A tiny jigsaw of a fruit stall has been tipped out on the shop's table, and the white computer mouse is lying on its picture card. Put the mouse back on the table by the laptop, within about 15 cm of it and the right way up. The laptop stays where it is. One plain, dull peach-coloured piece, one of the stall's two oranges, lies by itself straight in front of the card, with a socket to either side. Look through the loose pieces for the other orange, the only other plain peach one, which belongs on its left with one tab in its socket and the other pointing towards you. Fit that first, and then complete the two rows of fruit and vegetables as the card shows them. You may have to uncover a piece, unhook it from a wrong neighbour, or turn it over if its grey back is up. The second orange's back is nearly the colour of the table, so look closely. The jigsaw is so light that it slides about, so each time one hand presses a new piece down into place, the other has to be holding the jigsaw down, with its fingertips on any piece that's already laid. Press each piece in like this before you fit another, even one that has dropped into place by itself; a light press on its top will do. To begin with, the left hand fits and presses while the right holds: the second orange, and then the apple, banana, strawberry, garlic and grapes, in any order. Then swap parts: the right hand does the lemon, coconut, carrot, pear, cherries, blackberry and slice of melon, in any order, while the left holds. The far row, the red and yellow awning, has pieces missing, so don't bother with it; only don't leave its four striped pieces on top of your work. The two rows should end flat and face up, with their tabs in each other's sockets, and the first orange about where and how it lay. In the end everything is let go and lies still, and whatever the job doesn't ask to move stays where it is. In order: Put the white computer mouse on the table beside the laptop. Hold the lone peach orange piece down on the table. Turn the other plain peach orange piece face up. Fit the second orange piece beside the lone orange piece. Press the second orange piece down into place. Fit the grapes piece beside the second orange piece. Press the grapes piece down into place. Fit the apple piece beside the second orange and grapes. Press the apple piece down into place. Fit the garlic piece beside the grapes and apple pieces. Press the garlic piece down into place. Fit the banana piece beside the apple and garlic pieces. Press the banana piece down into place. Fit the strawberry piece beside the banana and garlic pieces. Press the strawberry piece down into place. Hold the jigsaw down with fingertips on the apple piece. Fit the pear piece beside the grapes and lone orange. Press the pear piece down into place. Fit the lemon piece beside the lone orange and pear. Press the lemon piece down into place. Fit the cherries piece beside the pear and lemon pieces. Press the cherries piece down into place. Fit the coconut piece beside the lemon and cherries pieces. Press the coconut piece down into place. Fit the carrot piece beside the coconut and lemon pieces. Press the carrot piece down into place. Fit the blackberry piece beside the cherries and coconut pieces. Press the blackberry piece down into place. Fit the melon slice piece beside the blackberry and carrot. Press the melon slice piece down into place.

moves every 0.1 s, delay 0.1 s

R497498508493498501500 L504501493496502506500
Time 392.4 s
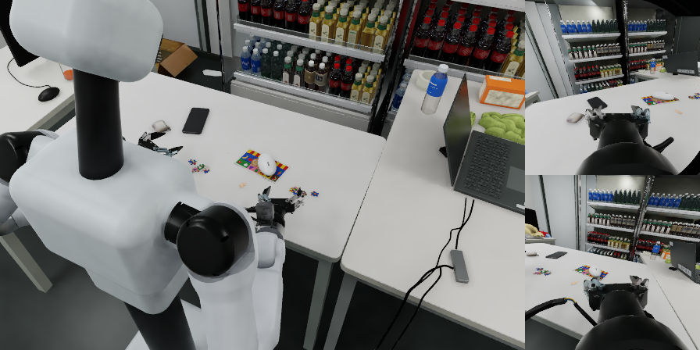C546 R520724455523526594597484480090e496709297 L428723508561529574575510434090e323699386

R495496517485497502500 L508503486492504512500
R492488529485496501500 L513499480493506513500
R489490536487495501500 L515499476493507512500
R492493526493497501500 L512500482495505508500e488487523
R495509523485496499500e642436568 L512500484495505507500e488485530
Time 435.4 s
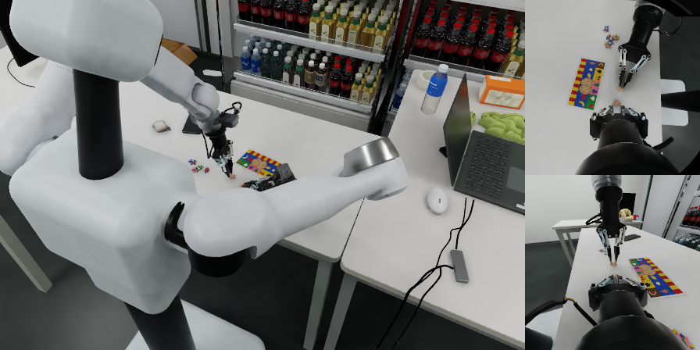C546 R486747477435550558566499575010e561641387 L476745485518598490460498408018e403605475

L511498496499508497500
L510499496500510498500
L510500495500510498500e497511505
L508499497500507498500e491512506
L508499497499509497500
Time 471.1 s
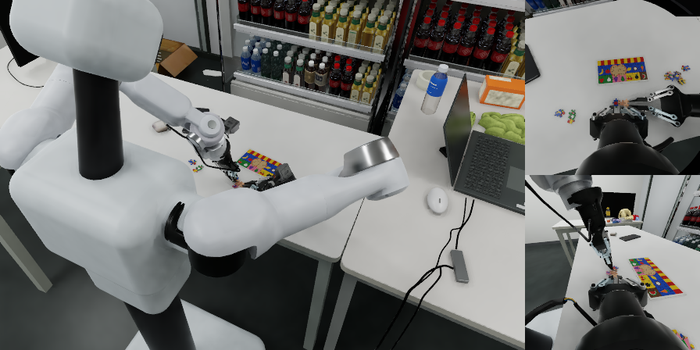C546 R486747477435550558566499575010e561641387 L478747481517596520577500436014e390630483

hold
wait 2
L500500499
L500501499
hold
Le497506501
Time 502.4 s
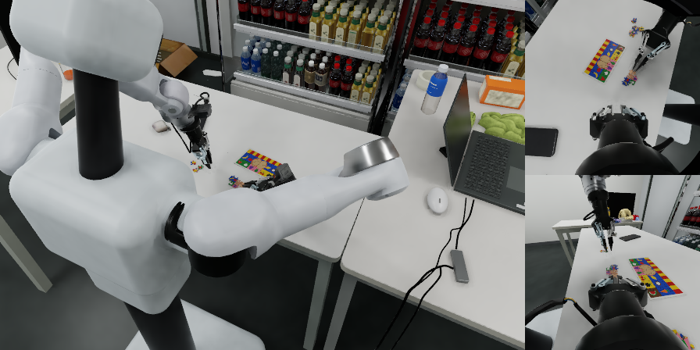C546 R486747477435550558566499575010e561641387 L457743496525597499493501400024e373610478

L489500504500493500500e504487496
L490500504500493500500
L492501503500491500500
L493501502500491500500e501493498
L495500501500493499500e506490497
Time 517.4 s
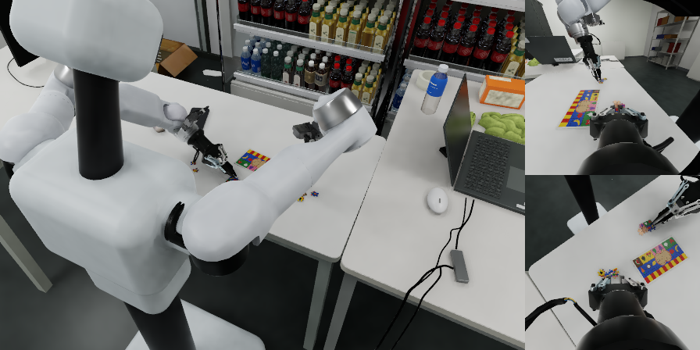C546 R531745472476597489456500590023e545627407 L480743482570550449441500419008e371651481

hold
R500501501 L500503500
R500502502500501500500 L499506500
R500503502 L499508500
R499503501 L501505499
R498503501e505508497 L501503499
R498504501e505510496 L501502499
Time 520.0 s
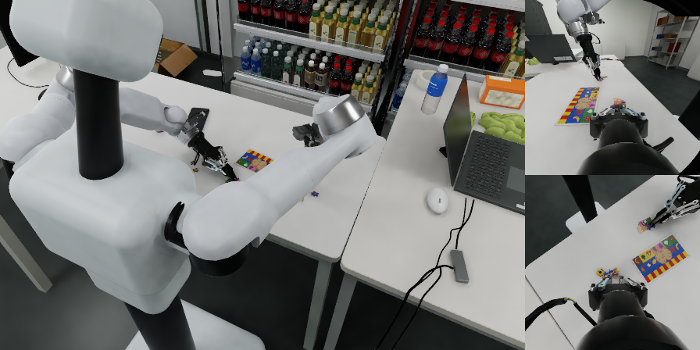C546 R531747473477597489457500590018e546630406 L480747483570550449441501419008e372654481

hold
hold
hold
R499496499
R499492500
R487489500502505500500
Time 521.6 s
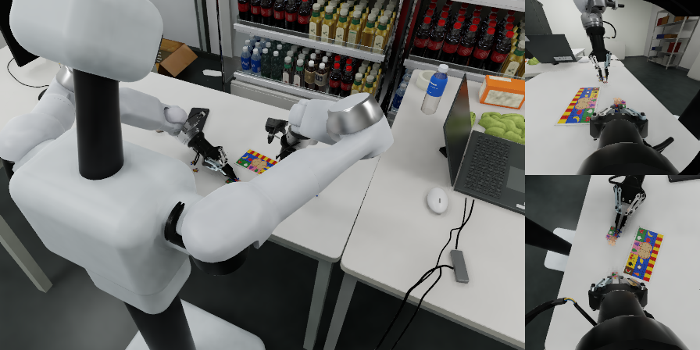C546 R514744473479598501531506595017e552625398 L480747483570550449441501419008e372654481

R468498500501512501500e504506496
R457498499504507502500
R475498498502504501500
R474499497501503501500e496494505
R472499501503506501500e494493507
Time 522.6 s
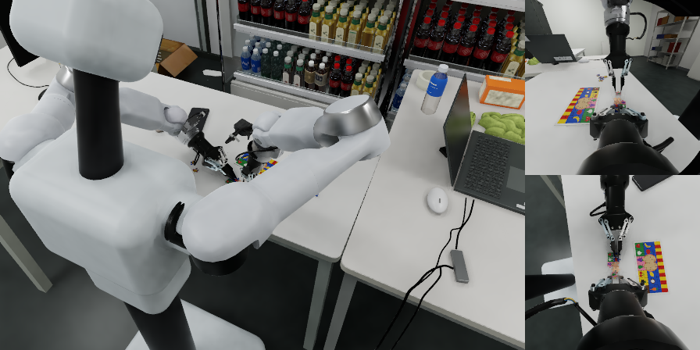C546 R489745473479597514561501579017e551626400 L480747483570550449441501419008e372654481

R490500499502504500500
R490500499501503501500e493490506
R493499499e490483508
R498500501
R496501501
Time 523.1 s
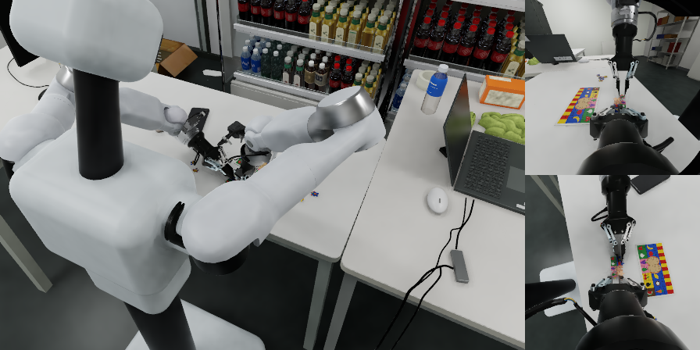C546 R485746473480596517565500576017e548622403 L480747483570550449441501419008e372654481

R495501500e487485509
R497501500e485481510
R503501501
R503501501
Re495494502
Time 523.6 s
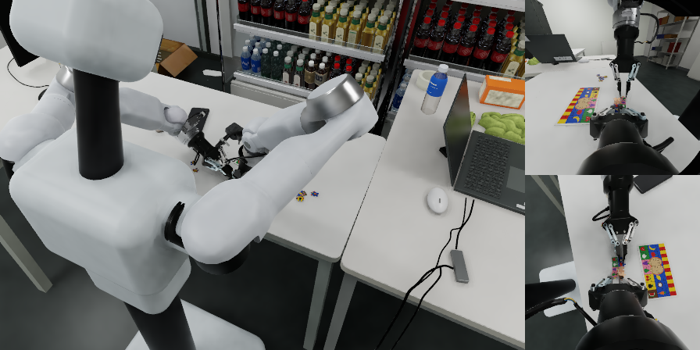C546 R483747473480596517565500576017e544618406 L480747483570550449441501419008e372654481

Re495494502
R501498501
R501498501
R501498501
R500498501
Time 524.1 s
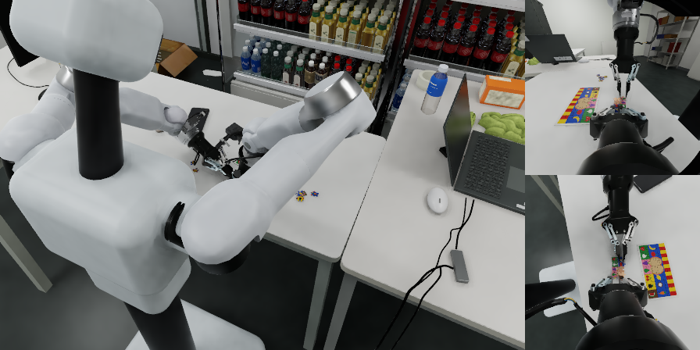C546 R483747473480596517565500576017e543617406 L480747483570550449441501419008e372654481

hold
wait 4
R500501500
Re490489506
Re487487507
R503500500
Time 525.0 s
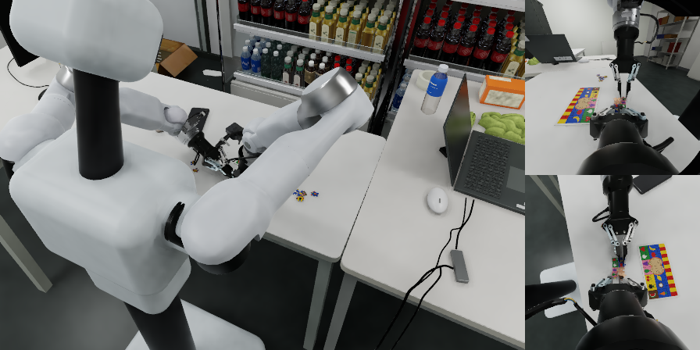C546 R483747473479596517565500576017e541615407 L480747483570550449441501419008e372654481

hold
hold
Re493494504
Re493494503
hold
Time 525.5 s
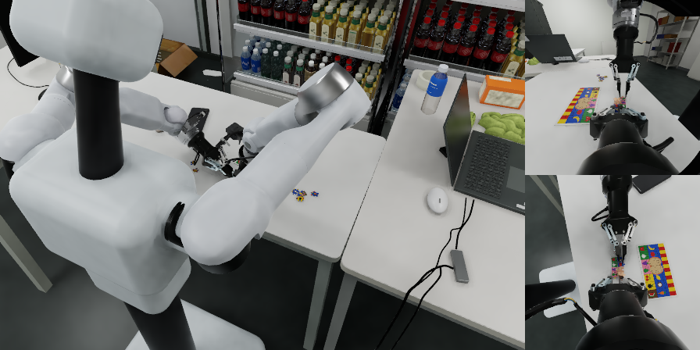C546 R483747473480596518565500576017e539613408 L480747483570550449441501419008e372654481

hold
hold
hold
hold
hold
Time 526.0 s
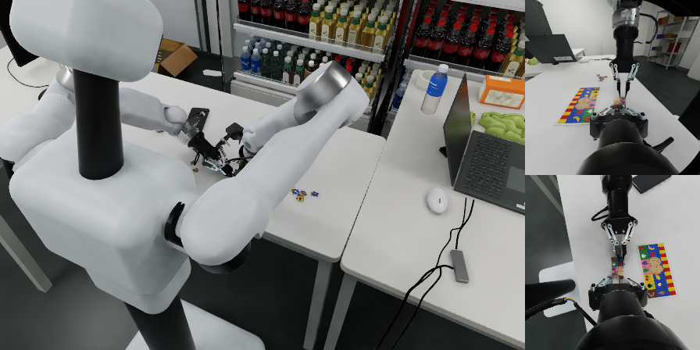C546 R484747473480596518565500576017e539612408 L480747483570550449441501419008e372654481

hold
R499500500500499500506
R499500500500499500506
hold
hold
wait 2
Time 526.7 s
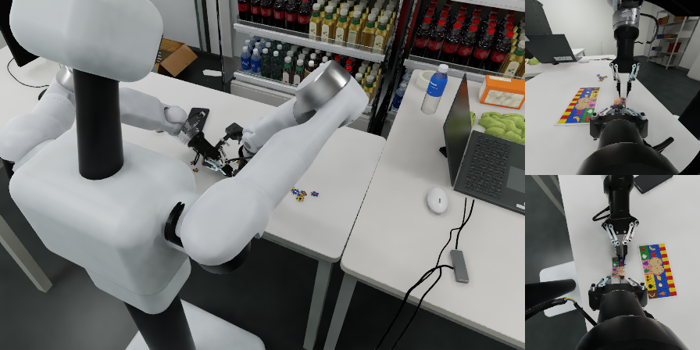C546 R483747473480596517564500577022e538612409 L480747483570550449441501419008e372654481

hold
R501496500
R500492500
R498496502500501500485
R497502502499501500485
R496504502499501500490e493499505
R497503501e494498505
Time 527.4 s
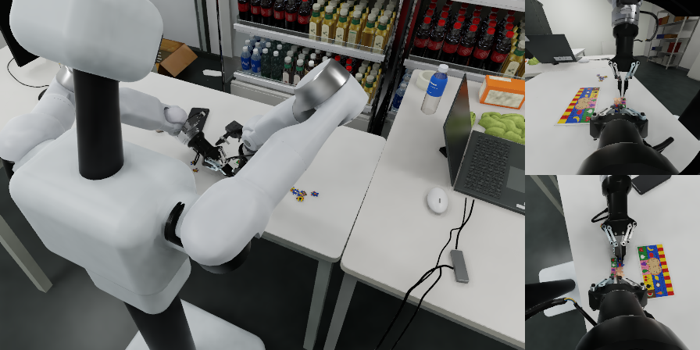C546 R483746474480597517565500576007e538611409 L480747483570550449441501419008e372654481

R500504499
R501504500
R499504499
R499504498
R500503498
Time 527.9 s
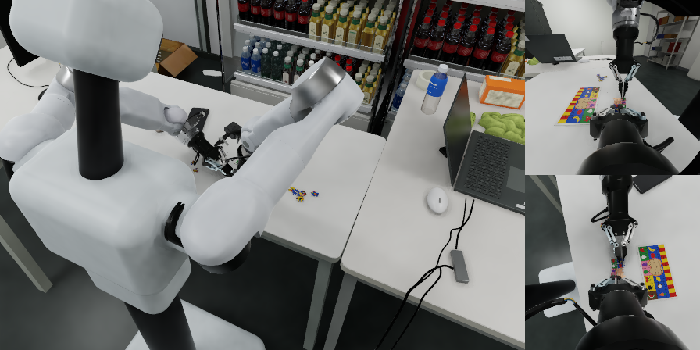C546 R483747474480597517565500576004e536611410 L480747483570550449441501419008e372654481

R500502498
R500502498
R500502498
R500502498
R500502498
R500502498
R500502498
R500501498
R500501498
R500502498
R500501498
R500501498
R500502498
R500502498
R500501499
R500500500500502501500
R502501500499503501500
R503501500499503500500
R502501499
R501501499
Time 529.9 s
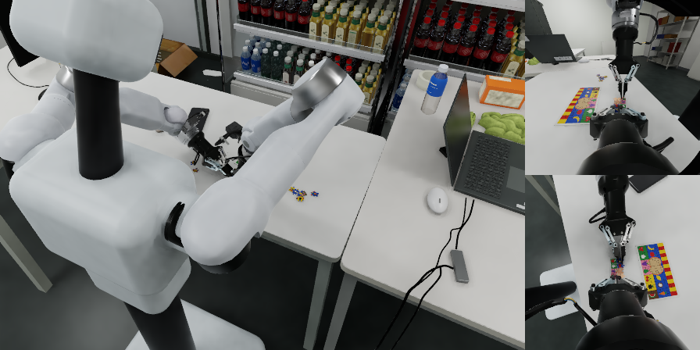C546 R483747474480596517567501574004e537612410 L480747483570550449441501419008e372654481

hold
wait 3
R500494503501500500500
R499489508502500501500
R511488506500495500518
R523488503498490499518
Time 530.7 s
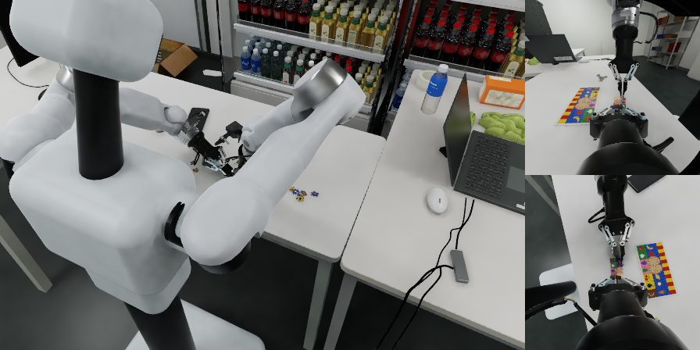C546 R483746474480597516566501575007e537611409 L480747483570550449441501419008e372654481

R536491502497491498513
R539493501497492499500
R536495502498494499500
R521496504505475497500
R507497504511454496500e501502500
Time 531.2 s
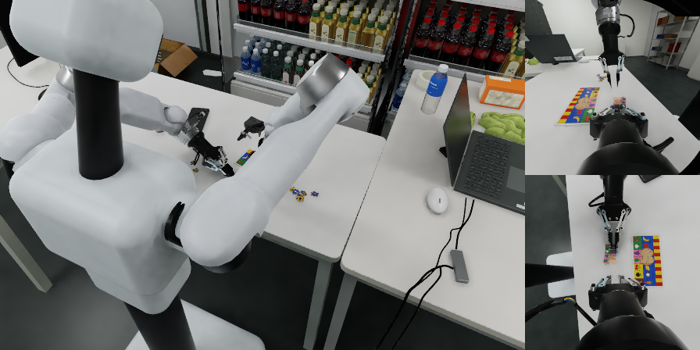C546 R498744472479597508549504587022e538608407 L480747483570550449441501419008e372654481

R501497502512448495500e503505500
R498497504512449497500
R512496501505467499500
R530497498498486499500e513510493
R537497500498493498500e518514490
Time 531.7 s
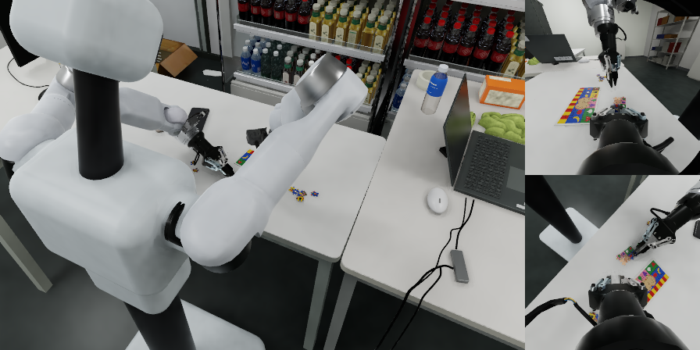C546 R502743471478598505475489596022e538609408 L480747483570550449441501419008e372654481

R532497501498493501500
R532496500497492501500
R535498501498493500500
R535499500498493500500e510513495
R532500499498493500500e510515495
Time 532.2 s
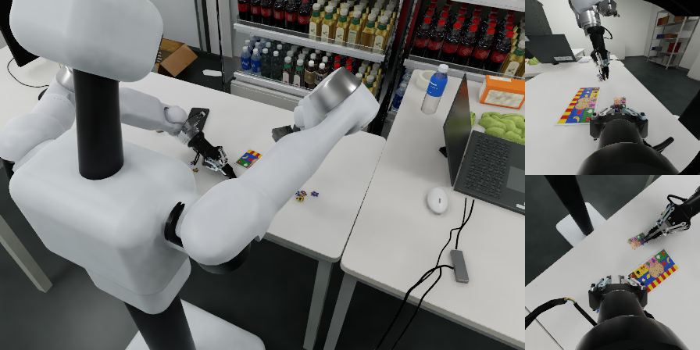C546 R519743469478597496462495592022e543614405 L480747483570550449441501419008e372654481

R527499501499495500500
R520498502499496500500
R517498501499495501500
R515500501498494501500e504514499
R514500501498495500500e505515499
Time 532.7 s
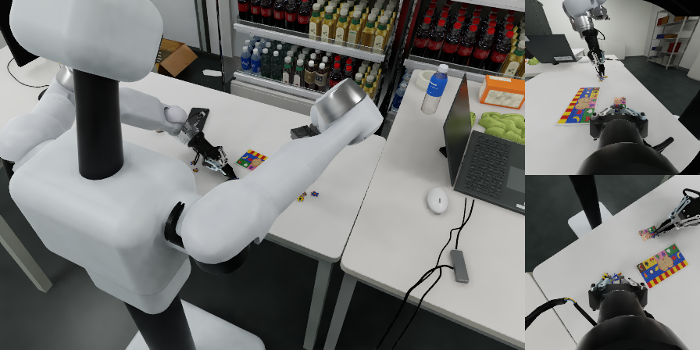C546 R530743467478597490452498588022e546620404 L480747483570550449441501419008e372654481

R509499504500496501500
R508498503500496501500
R508499502
R507500502
R504500502e506509495
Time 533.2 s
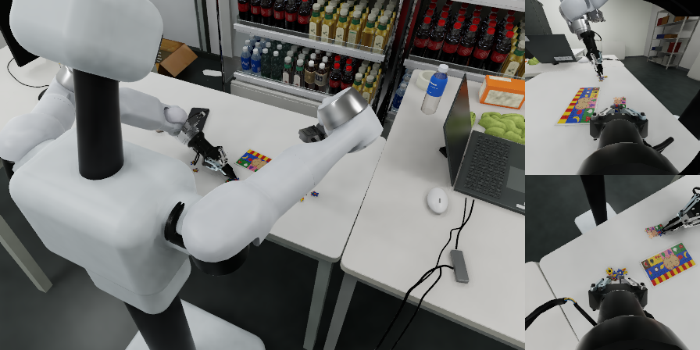C546 R535744467477596487448499585022e547625404 L480747483570550449441501419008e372654481

R502500502e507510495
R499501504
R500499503
R501498503
R501497503
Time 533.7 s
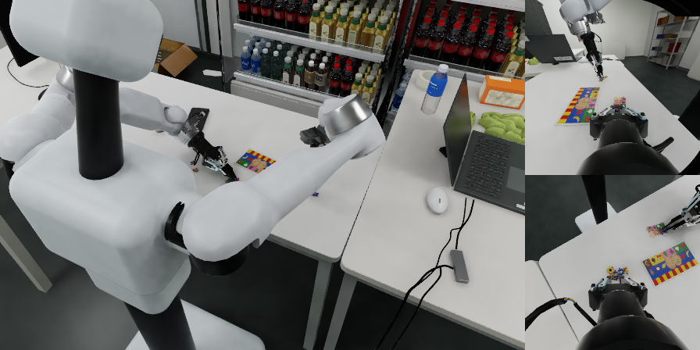C546 R535745467477596487447499585022e549628403 L480747483570550449441501419008e372654481

R501497503
R500497503
R500497503
R501498502
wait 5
R500501500
hold
hold
R499502500
R499502500500499499500
R499502500e504509497
R499503500e505511496
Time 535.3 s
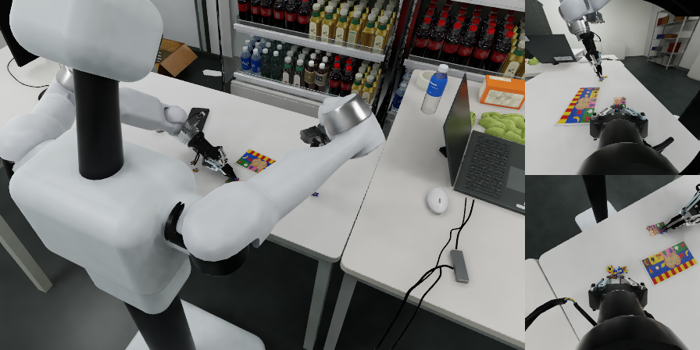C546 R536745468479597487446500584022e549628403 L480747483570550449441501419008e372654481

R499505500
R501505499
R502504500
R501502500
Re502505498
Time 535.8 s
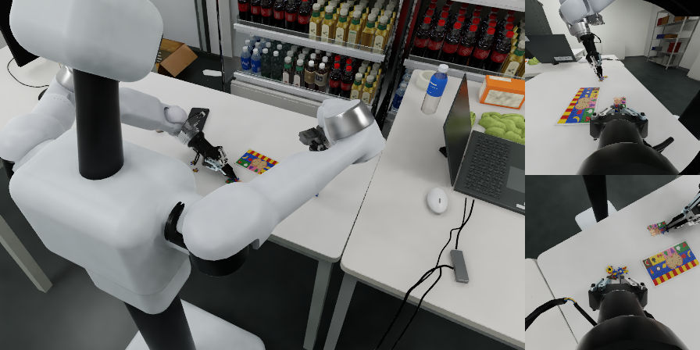C546 R535747467478597487446500584022e550631402 L480747483570550449441501419008e372654481

Re502505498
hold
hold
hold
hold
hold
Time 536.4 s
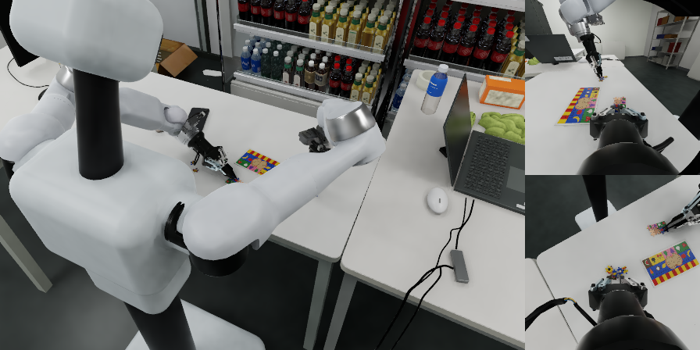C546 R535747468478597487446499584022e550632402 L480747483570550449441501419008e372654481

hold
hold
hold
hold
R500500500500500500490
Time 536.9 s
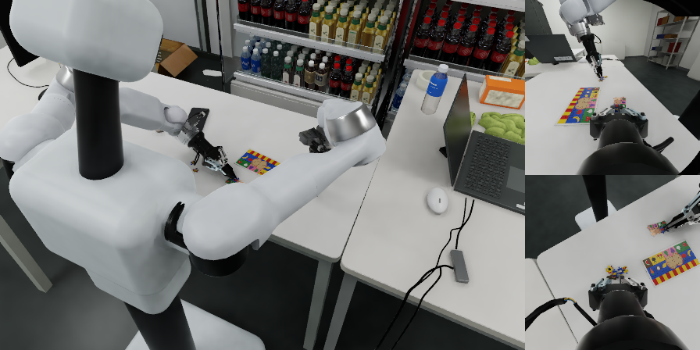C546 R535747468478597487446500584022e550632402 L480747483570550449441501419008e372654481

R500500500500500500490
R500500500500500500493
hold
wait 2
R500496500
R500491500
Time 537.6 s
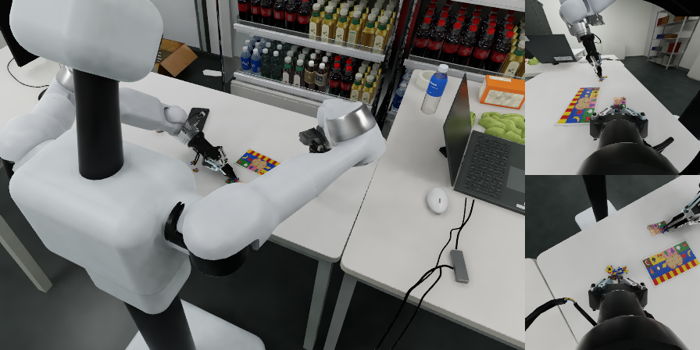C546 R535747467478597487446500584014e551631401 L480747483570550449441501419008e372654481

R487489503503504496500
R474489505506509491500
R462492502506507491500e504482492
R460496500505505493500e501490496
R459497501505505494500
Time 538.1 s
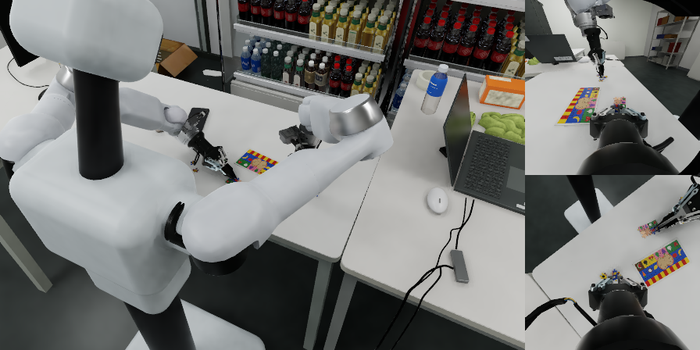C546 R526743469489599495457499590014e552625399 L480747483570550449441501419008e372654481

R473497501503503496500
R487498500500523499500
R498499501498547500500
R499499499497553501500
R498500499496553501500e512519488
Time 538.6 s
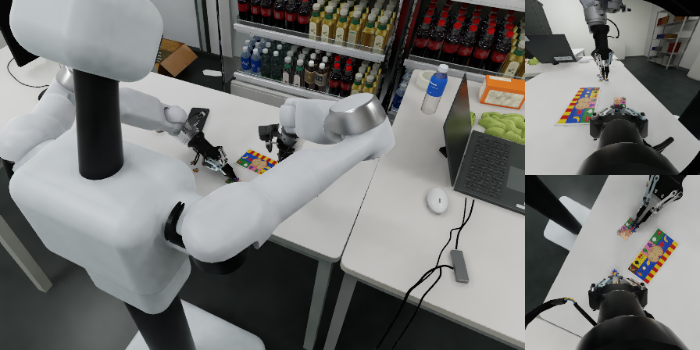C546 R518743470494600500504500600014e552623398 L480747483570550449441501419008e372654481

R498500500496553500500e490478507
R496500500497554501500
R507499499495560497500e439420538
R518499498493572495500e433427536
R524499497492583493500e433437533
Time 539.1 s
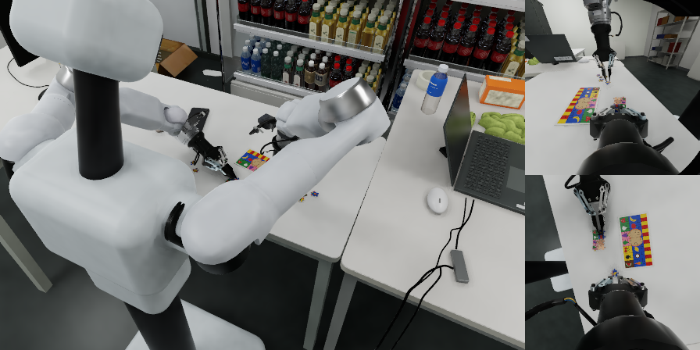C546 R511743470487599500569509572014e548616401 L480747483570550449441501419008e372654481

R528498497491592492500e445451525
R530498495489600492500e518511486
R545496489488609492500e584656422
R525499482486589495500e582675426
R502499470486576499500e568667436
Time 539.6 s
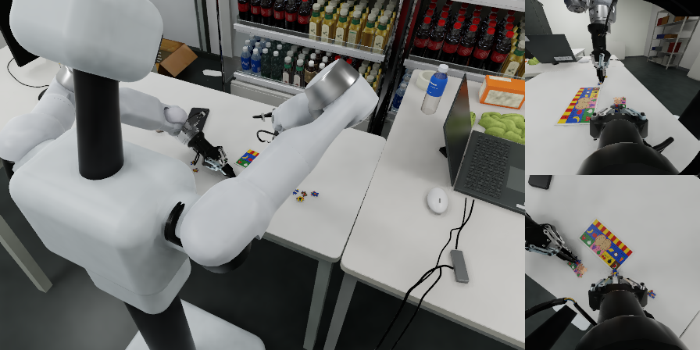C546 R513743479492599512599507511014e543613403 L480747483570550449441501419008e372654481

R490496459486565499500e545644450
R489492453487556497500e526616463
R494492451487542498500e514585472
R480495459491529498500e500558489
R466499482500516497500e490532505
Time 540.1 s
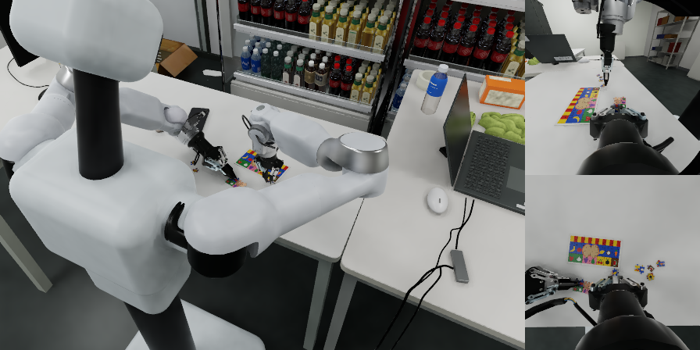C546 R508744474504599510587502450014e555648395 L480747483570550449441501419008e372654481

R461501499504506497500
R470502501504503497500
R480502502504504496500
R483504500504504495500
R486504499504504496500
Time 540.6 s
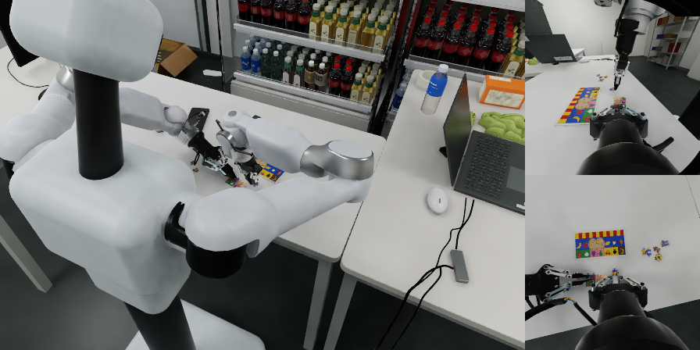C546 R494744473512598515578500438014e550656399 L480747483570550449441501419008e372654481

R488504498503503497500
R491503499503502497500
R493502498
R494503498e496492507
R494504499e495491508
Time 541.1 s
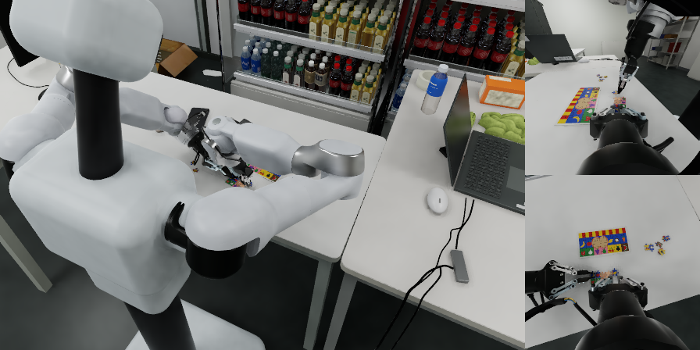C546 R490745473517597520576500435014e546658403 L480747483570550449441501419008e372654481

R496502501
R498503500
R499504500
R500504499
R500502499
